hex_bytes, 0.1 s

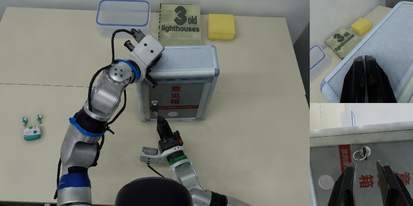R 12 728 337, -36 4 93, 6 -100 6, 22. L 8 574 451, 56 41 72, 68 28 -68, 0. Camera 870, 0 88 48, 100 0 0

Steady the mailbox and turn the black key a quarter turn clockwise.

81F7EE80B7FC7EF7CBBAA7FF8037FB800800800FFF
